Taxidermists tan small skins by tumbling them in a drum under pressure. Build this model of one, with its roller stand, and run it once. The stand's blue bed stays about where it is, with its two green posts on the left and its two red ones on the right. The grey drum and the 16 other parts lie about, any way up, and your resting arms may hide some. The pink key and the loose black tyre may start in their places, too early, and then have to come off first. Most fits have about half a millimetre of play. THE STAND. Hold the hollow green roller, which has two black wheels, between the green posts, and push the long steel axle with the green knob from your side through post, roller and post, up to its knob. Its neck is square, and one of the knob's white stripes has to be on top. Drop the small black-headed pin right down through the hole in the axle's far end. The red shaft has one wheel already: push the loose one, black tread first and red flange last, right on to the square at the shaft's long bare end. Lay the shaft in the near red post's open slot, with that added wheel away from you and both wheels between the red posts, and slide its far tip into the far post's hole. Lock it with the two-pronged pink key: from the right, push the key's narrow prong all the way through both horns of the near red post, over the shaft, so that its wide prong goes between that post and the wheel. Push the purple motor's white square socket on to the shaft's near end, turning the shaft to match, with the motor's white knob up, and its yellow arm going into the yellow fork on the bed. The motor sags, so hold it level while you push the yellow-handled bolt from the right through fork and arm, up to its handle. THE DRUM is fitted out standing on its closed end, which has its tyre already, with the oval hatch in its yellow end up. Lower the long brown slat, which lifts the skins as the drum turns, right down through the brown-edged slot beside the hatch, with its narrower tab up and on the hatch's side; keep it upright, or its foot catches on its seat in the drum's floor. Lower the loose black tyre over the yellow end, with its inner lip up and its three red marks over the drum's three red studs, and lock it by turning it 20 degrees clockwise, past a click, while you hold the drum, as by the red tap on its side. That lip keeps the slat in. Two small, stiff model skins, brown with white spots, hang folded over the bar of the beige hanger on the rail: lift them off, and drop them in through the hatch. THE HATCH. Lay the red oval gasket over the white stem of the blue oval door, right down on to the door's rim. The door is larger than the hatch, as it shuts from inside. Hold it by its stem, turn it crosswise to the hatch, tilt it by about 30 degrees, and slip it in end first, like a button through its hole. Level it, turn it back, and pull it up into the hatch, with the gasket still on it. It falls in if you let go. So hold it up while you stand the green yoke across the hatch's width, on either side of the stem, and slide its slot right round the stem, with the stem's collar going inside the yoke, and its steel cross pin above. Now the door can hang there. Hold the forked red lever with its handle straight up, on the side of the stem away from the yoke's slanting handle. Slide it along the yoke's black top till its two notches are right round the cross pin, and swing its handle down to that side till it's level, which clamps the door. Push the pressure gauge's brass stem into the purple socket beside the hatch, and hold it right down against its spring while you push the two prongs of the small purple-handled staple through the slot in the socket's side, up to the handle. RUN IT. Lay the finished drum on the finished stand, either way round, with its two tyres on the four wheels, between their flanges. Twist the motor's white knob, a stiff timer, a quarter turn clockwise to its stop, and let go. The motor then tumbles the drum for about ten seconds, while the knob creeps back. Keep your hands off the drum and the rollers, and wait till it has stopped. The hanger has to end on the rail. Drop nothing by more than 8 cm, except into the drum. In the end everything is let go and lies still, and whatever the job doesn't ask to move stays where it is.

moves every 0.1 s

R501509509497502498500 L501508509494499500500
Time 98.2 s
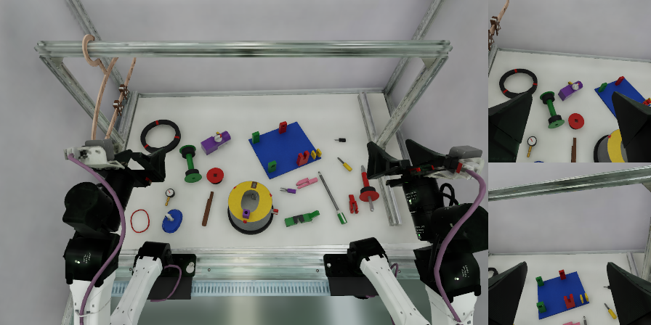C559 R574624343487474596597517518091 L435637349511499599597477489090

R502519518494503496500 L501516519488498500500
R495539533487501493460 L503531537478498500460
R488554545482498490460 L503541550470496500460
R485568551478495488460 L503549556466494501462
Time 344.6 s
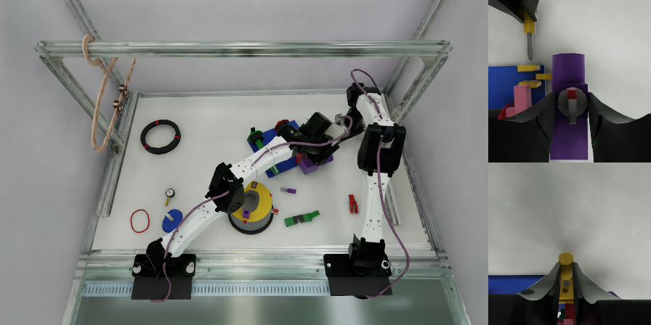C559 R582735415497600499541500409014 L564720392564572528543497410034

L501502498501500503490
L501502498
L502502498
L502502499
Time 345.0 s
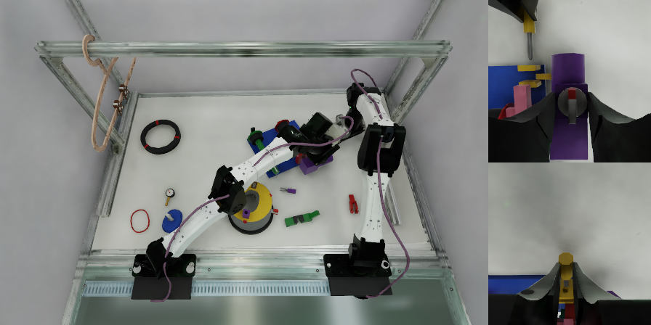C559 R582735415497600499541500409014 L564720392563572529543499410034

L501501499
hold
hold
hold
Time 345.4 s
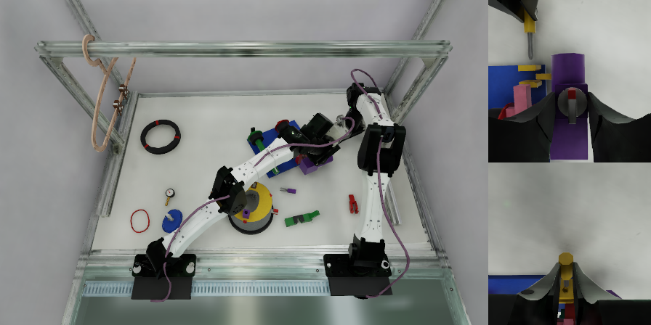C559 R582735415497600499541500409014 L564720392562572529543500410034

hold
L498508497498500501490
L495515495497500503490
L493520493495500504490
L491526492494500505490
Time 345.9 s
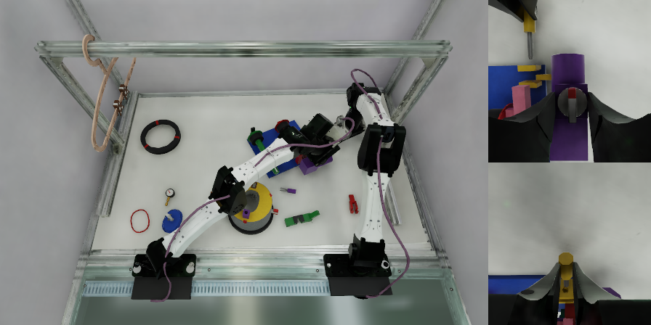C559 R582735415497600499541500409014 L564721392562573530543500410034

L492521492494500504490
L493518493495500504490
L493517493494500504490
L495515490493501503490
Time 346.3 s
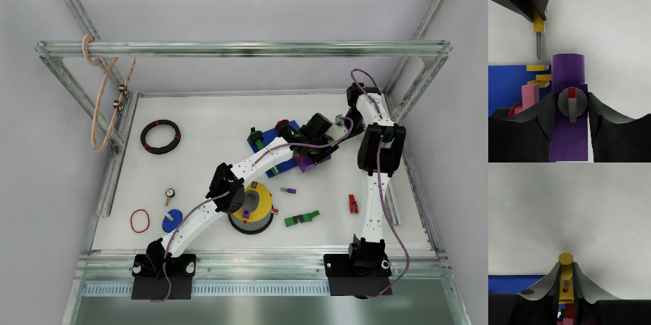C559 R582735415497600499541500409014 L563721395561572533544504410034

L497514487492502502490
L498514486492502502490
L499513486492502501490
L499512487492502501490
L499511487493502501490
L500510488493502501490
L500508489493502500490
L501506489494502500490
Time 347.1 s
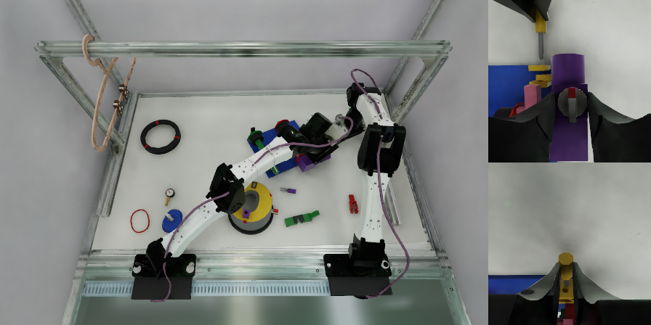C559 R582735415497600499541500409014 L563721395561572533544504410034

L501504490494502499490
L501503491494502499490
L501502491495502499490
L502501492495502498490
L502500492495502498490
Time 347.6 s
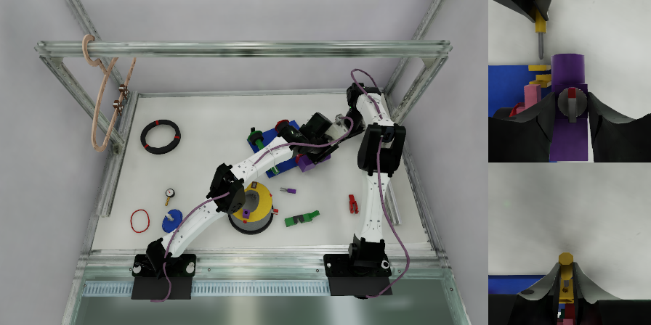C559 R582735415497600499541500409014 L563721395561572533544504410034

L502499493495502498490
L502499493495502498490
L502499493495502498490
L502499493495502498490
L502499493496502498490
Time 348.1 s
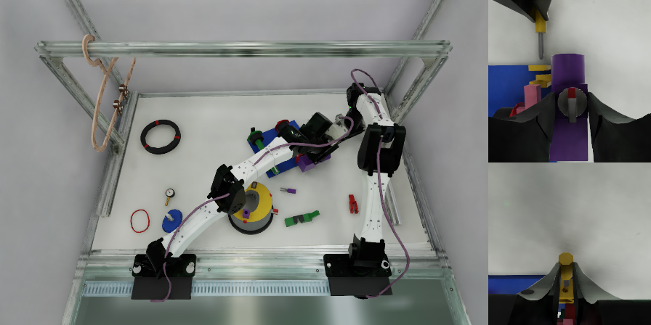C559 R582735415497600499541500409014 L563721395561572533544504410034

L502499493496502498490
L502499493496502498490
L502499493496502498490
L502499493496502498490
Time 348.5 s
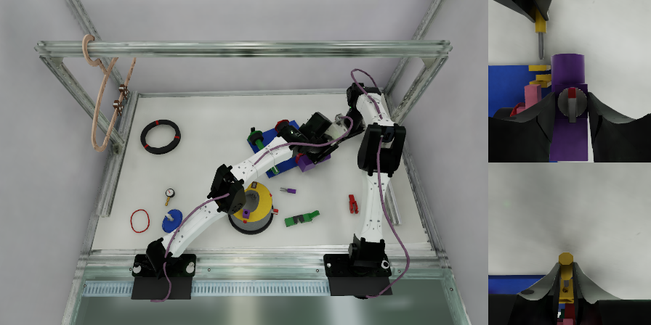C559 R582735415497600499541500409014 L563721395561572533544503410034

L502500493496501498490
L502498492497501499490
L502499491497501499490
L503499491
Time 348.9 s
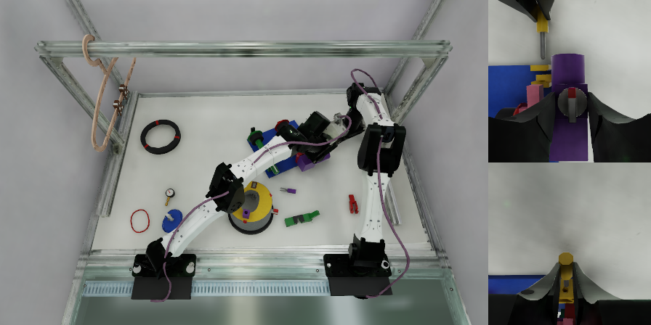C559 R582735415497600499541500409014 L563721396562572532544502410034

L503499492
L502499493
L501500495
L500500497
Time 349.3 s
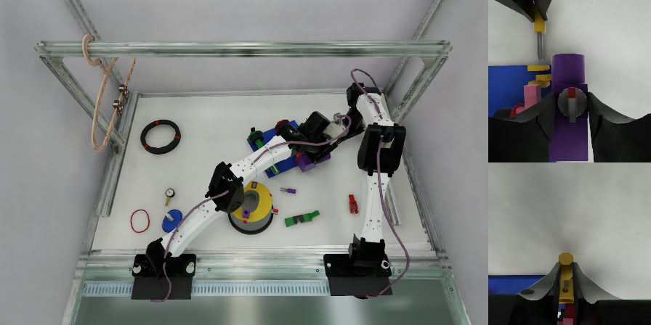C559 R582735415497600499541500409014 L563721395563571531544501410034

L500500497
L499500498
L499500498
L499500498
L499500498
L499500498
L499500498
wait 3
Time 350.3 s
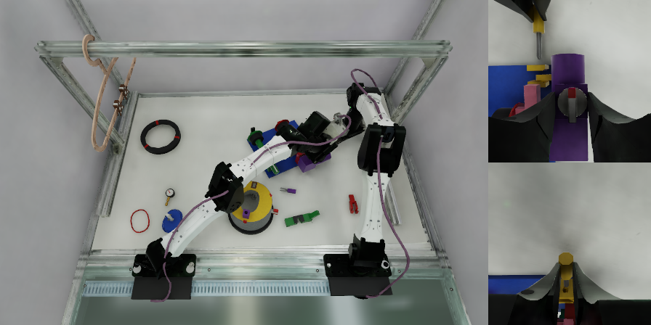C559 R582735415497600499541500409014 L563721395563571531544500410034

hold
hold
L498502502501500499490
L496502505502500498490
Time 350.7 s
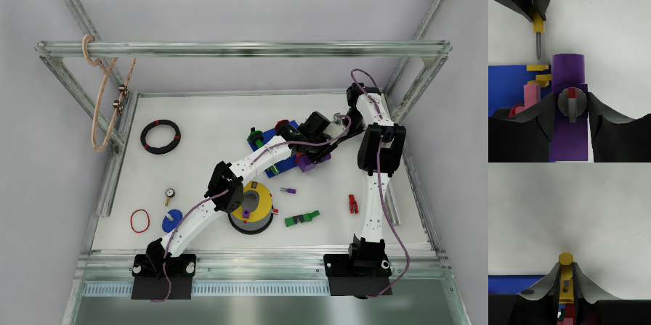C559 R582735415497600499541500409014 L563721395563571531544500410034

L495502508503500497490
L493502511503499498490
L492503513503499498490
L492503513502499498490
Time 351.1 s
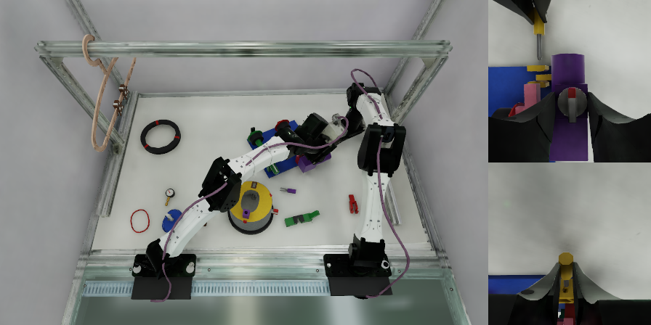C559 R582735415497600499541500409014 L563720394566568532543501410034

L492504514502499498490
L491504515
L491504516
L490504518502498499490
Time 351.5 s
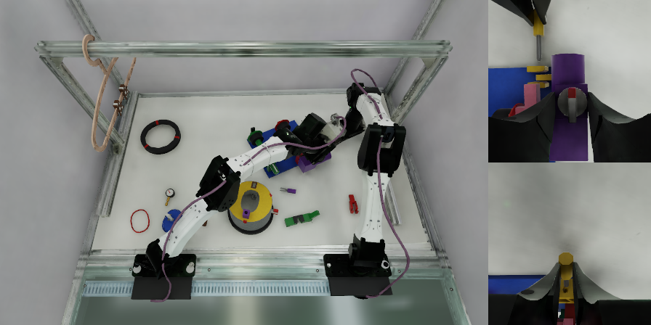C559 R582735415497600499541500409014 L563720394567567532542500409034

L491504517502498500490
L492504516502498500490
L493503514502498500490
L495502512502499499490
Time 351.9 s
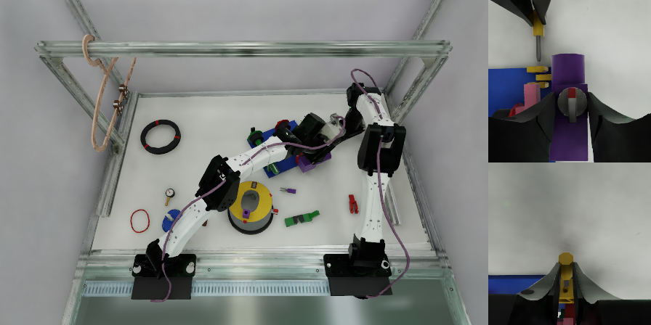C559 R582735415497600499541500409014 L562720394568566531542499409034

L497501510
L497501510
L497501510
L497501510
L497501510
L497501510
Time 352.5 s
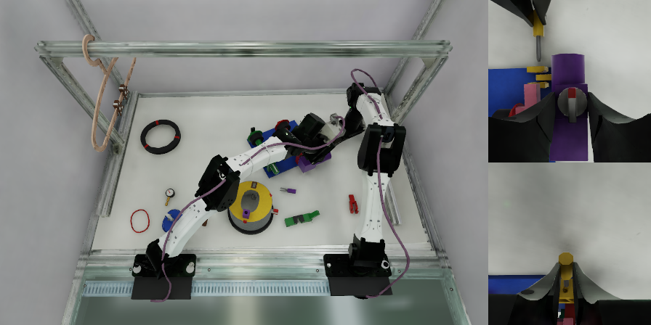C559 R582735415497600499541500409014 L562720394568566531542499409034

L497501510
L497501509
L498501509
L498502507
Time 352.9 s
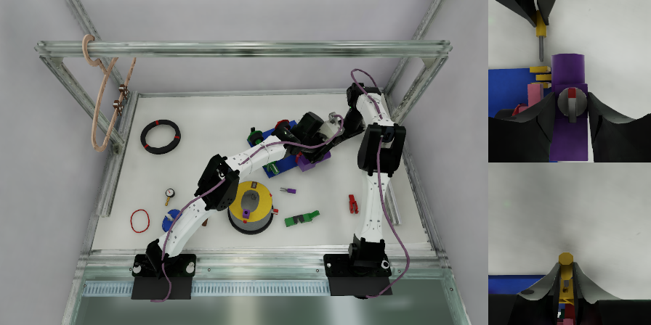C559 R582735415497600499541500409014 L562719395569566531542499409034

L499502505
L500501504
L500501504
L500501504
L500502504
R499499501499498500490 L498507503500499501490
R497498502499497500490 L496512503499498502490
R496498501 L494516502498498503490
R496504497497498500490 L493520501498498504490
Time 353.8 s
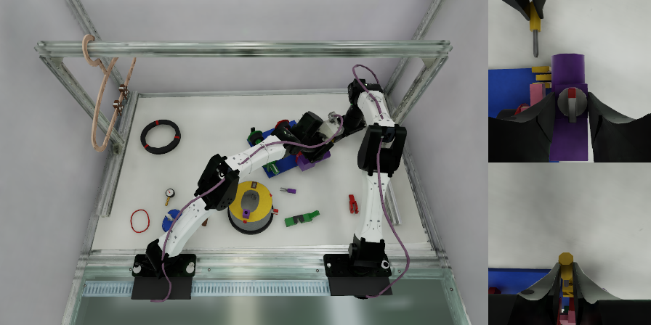C559 R583732418497600502541503409014 L562719396569565531542499409034

R495510493495498500490 L495518500498498503490
R494511493495498500490 L495517500498499503490
R493511494496498500490 L495514500498499503490
R492511494496498500490 L496513500498499503490
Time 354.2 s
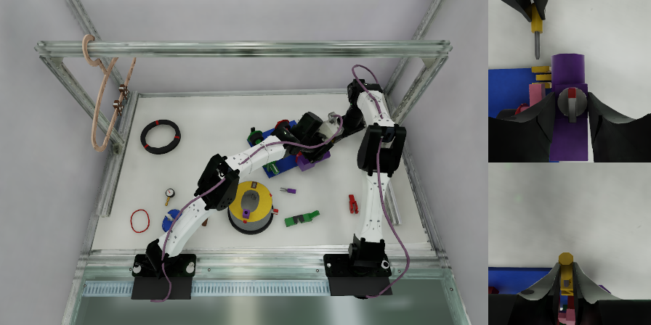C559 R582732417497600501541502409014 L562720396569565531542499409034

R492511494496498500490 L496512500498499502490
R492511493496498500490 L496510501
R492511493496499500490 L497510501
R492511492496499500490 L497509501
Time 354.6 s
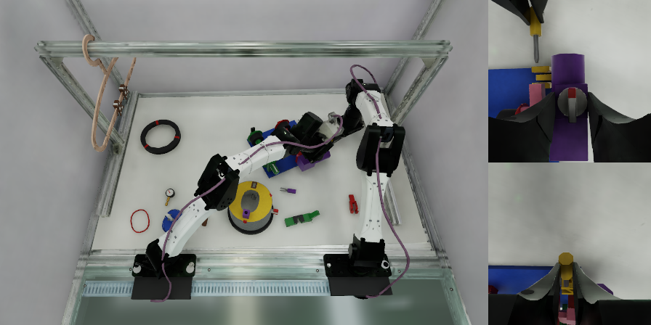C559 R581732417497600501542502409014 L562720396569565531542499409034

R494511492496499500490 L498507501499499501490
R495511492496499500490 L498506501
R496510493497499500490 L498504501
R496510494 L499503501500499500490
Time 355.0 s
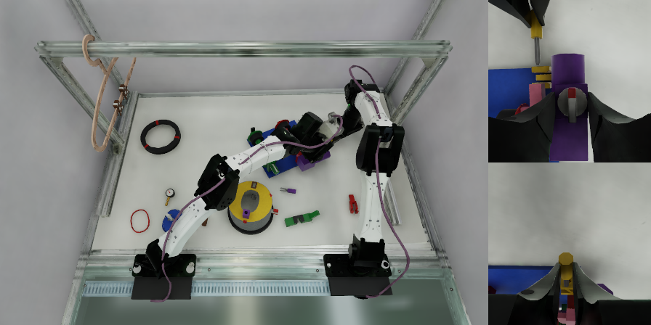C559 R580733416497600499543501409014 L562720396569565531542499409034

R496509494 L499502501
R497507497 L499501502
R496504498 L499500502
R496503499 L500500502
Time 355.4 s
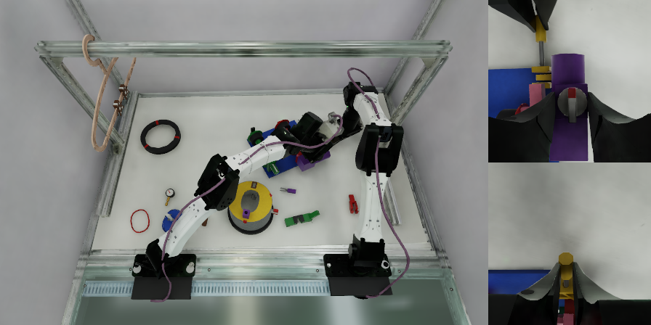C559 R580734415497600498543499410014 L562720396569565531542499409034

R498502499
hold
hold
hold
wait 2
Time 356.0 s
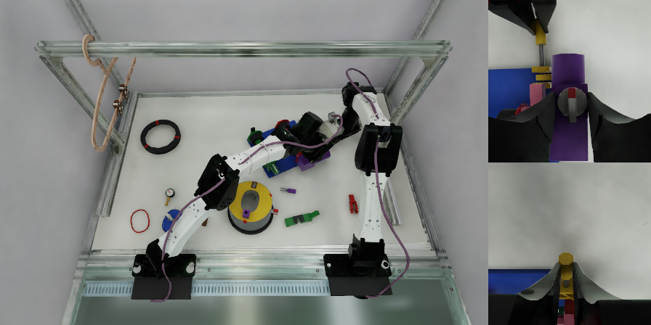C559 R579735415497600498544499410014 L562720396569565531542499409034

hold
hold
L500501502
hold
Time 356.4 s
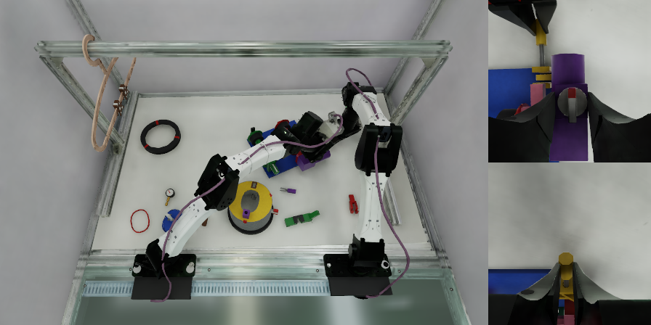C559 R579735415497600498544499410014 L562719396569565531542499409034

R499500499 L500502501
R497500498500500499490
R496500497 L500502501
R496499497 L501502501500499501490
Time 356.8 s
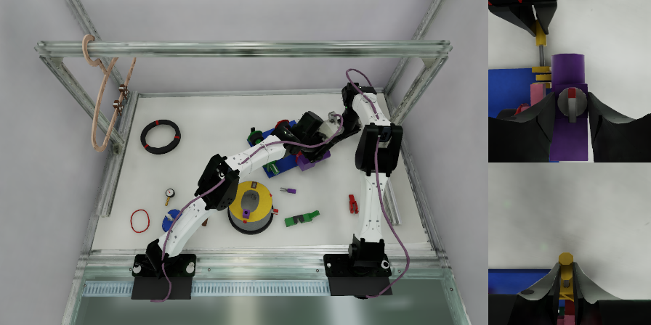C559 R579735415497600498543500410014 L562719396569566531542499409034

R494499496 L501502501
R492499495
R491499494
R490499494499499499490
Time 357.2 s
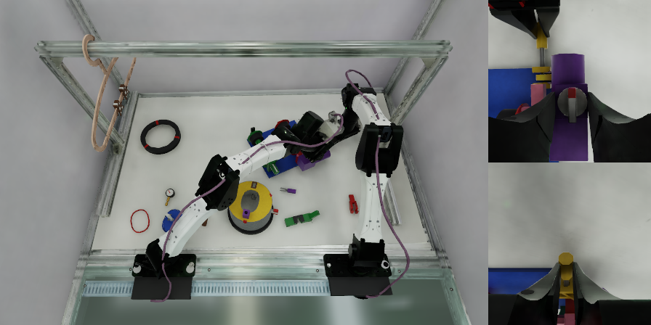C559 R578735414496600499542500409014 L562719396568566531543499410034

R490499494
R490499494
R491499494498499499490
R490499494
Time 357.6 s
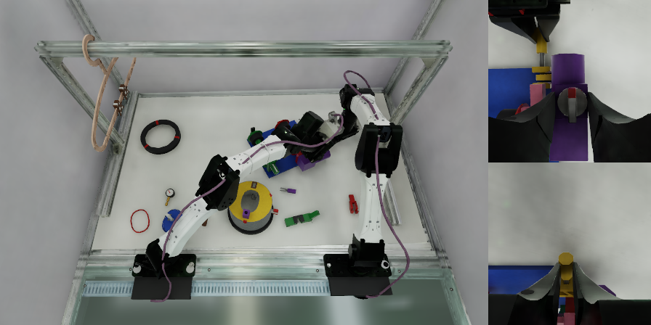C559 R576735414496600499542500409014 L562720396568566531543499410034

R490499494
R489499493
R487499492
R485499491498498500490
R483499491498497500490
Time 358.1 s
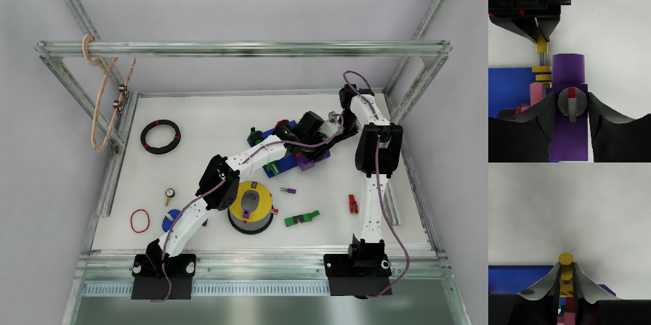C559 R576735413497600499541501409014 L562720396568566532543499410034

R482499490497497500490
R481500489497497500490
R479500489497497500490
R481500489497497501490
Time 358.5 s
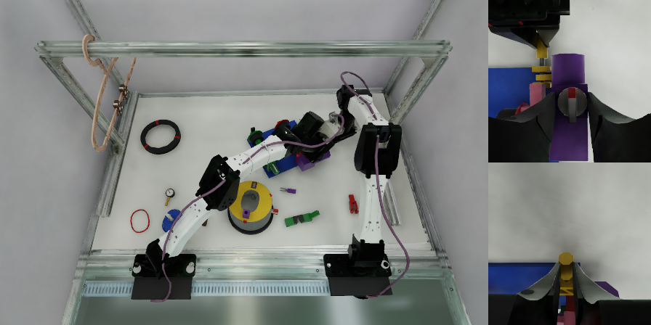C559 R574735412498600499542500409014 L562720396568566532543499410034

R485500491497498500490
R488500492497498501490
R489500493497498500490
R491500494
R493500496498498499490
R494500496
R493500496
R493500496
R493500495
R492500496
R493500496
R493500496
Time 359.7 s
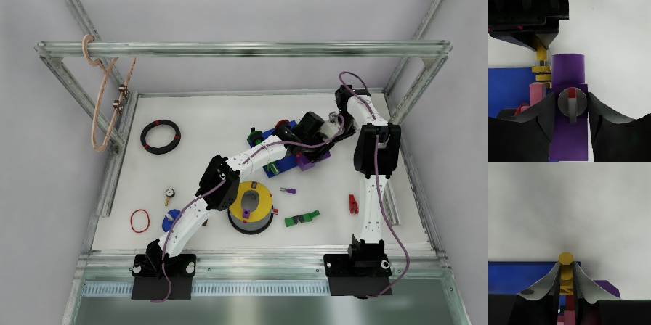C559 R574735412499600500542500409014 L562720396568566532543500410034

R493500496
R494501495
R494501496
R494497498500499501490 L501503491497502500490
R494494501501500501490 L503507481494504500490
R494491503502500501490 L504510474492506501490
R495489505503500501490 L506513467489507501490
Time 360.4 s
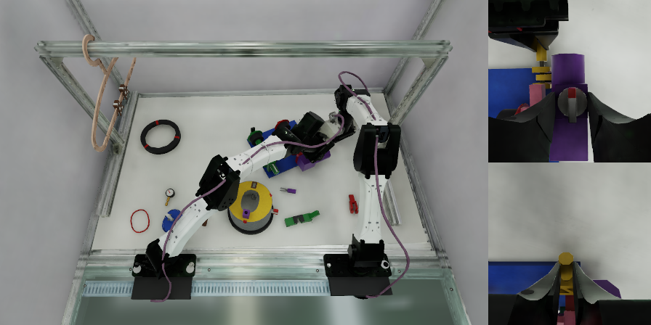C559 R574735412499600500542500409014 L562720396568566532543500410034

R495490504503500501490 L505512470490506501490
R494491503 L504511474491505501490
R494492502 L503510476492505501490
R494492502502500502490 L503509478493505501490
R494493501 L502508480493504501490
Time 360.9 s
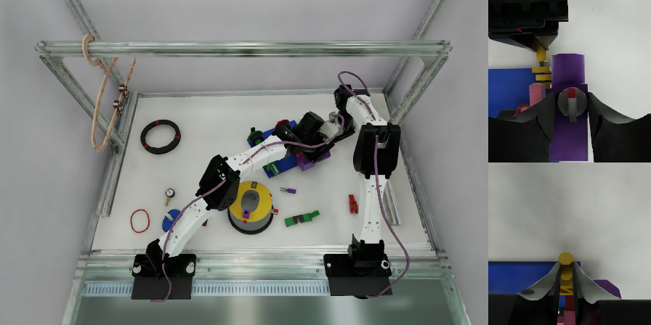C559 R574734412500600500542500409014 L562720396568566532543500410034

R494494501 L502508481494504501490
R494494500501500502490 L502507483495504501490
R493495500 L502507484495503501490
R493496499500500502490 L501505487496503500490
R493497498 L501504489497502500490
R493497498 L501504489497502500490
R493498498499500502490 L500503492497502500490
R493498497 L500502494498501500490
R493499497 L499501496
R493500496498499502490 L499501497499501500490
R492500496 L499500498500500500490
R492500496 L499499500
R492500496
R492500496
R492500496
R492500495
R492500496
R493500496
R493500496
R493500496
R493500496 L500499497500500500514
R493500496 L501499494500500500506
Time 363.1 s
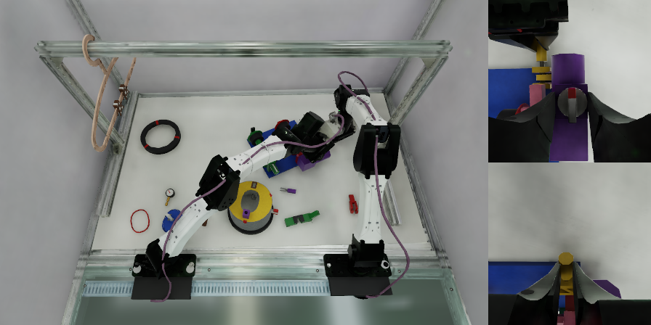C559 R573734412500600500543500410014 L562719397568565533543500410038

R493500496 L501499494500500500505
R493500496 L499504486497501501500
R494500496 L499504485497501501500
R494500496 L498504485497501502500
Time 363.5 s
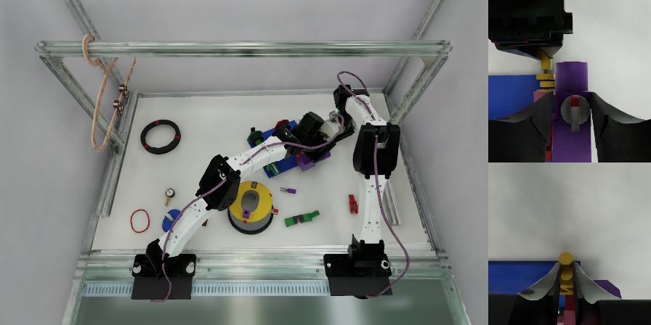C559 R573734412500600500543500410014 L564719398570563535544501410041

R495500496 L496502485496501503500
R495500496 L494501485496501503500
R495500497 L494501485496501503500
R495500497 L494502485496501504500
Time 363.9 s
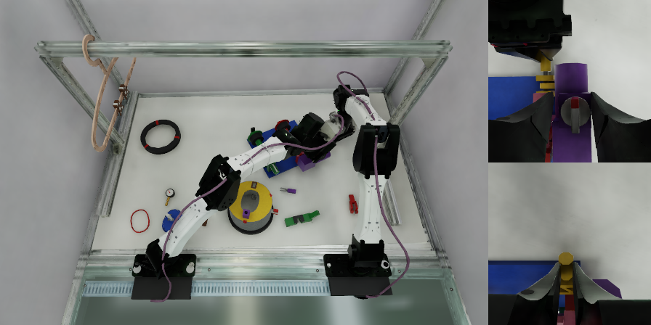C559 R573734412500600500543500410014 L564720398570562535544502410040

R495500497 L494501485495501504500
R495500497 L494501485495501504500
R495500497 L494501486495501504500
R496500497 L495502486496501503500
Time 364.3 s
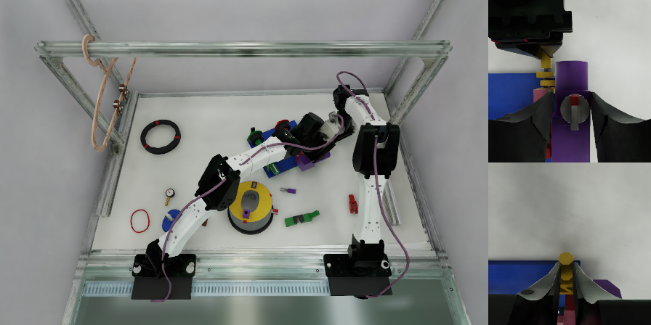C559 R573734412501600500543499410014 L563719397569563535544502410040

R496500497 L497502487496501503500
R496500497 L500504489497502502500
R496500497 L503503493498502500500
R496500497 L504502496
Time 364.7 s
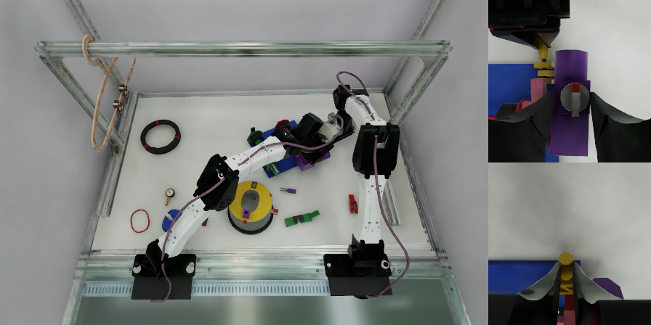C559 R573734412501600500543499410014 L561720396567566534545501411040

R496500497 L505500497
R496500497 L504500498
R496500497 L504500498
R496500497 L504500498
R496500497 L504500498
R496500497 L504500498
R496500497 L504500499
R496500497 L503500499
R496500497 L503500500
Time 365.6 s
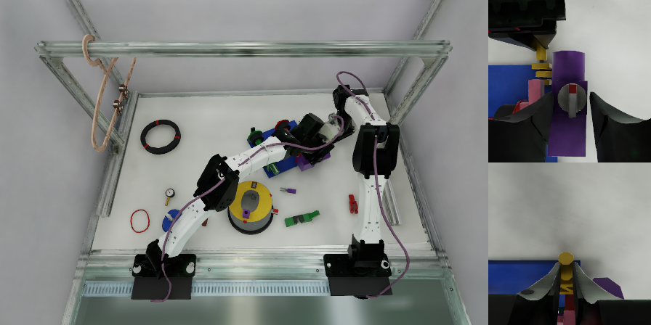C559 R573734412501600500543499410014 L561720395567566534544501410040

R496500497
R497500497
R497500497
R497500497 L500502501
